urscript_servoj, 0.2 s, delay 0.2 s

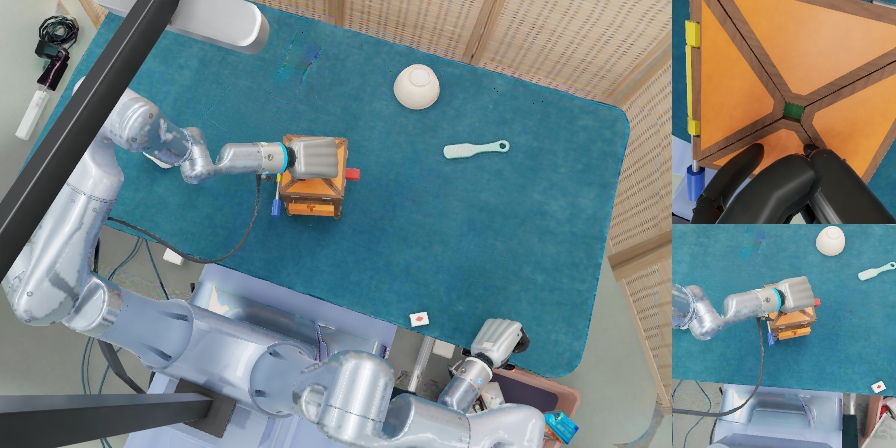R joints 3 -82 -3 -90 -58 81 -74, 217 -511 45, 2 -34 -94, 100 6 0, 37, tips -23 88 122, -41 117 146, -39 76 93, -50 75 74, -64 75 60. L joints -114 -76 28 -101 41 43 20, 399 0 171, -14 5 -99, 47 -87 -11, 28, tips 11 94 121, 34 114 148, 30 72 85, 43 78 70, 57 75 56. Camera 7 -193 1224, 28 10 -95, 34 -94 0
servoj([0.0438, -1.4386, -0.0567, -1.5792, -1.0132, 1.4122, -1.2853]) # right
rq_move(166) # right
set_thumb([-0.023, 0.088, 0.122]) # right
set_index([-0.041, 0.117, 0.146]) # right
set_middle([-0.039, 0.076, 0.093]) # right
set_ring([-0.050, 0.075, 0.074]) # right
set_little([-0.064, 0.075, 0.060]) # right
servoj([-1.9924, -1.3178, 0.4856, -1.7591, 0.7190, 0.7510, 0.3449]) # left
rq_move(187) # left
set_thumb([0.011, 0.094, 0.121]) # left
set_index([0.034, 0.114, 0.148]) # left
set_middle([0.030, 0.072, 0.085]) # left
set_ring([0.043, 0.078, 0.070]) # left
set_little([0.057, 0.075, 0.056]) # left

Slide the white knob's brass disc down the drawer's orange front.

servoj([0.0425, -1.4799, -0.0581, -1.5065, -1.0181, 1.3961, -1.2574]) # right
rq_move(168) # right
rq_move(177) # left
set_thumb([0.011, 0.094, 0.120]) # left
set_ring([0.043, 0.079, 0.070]) # left
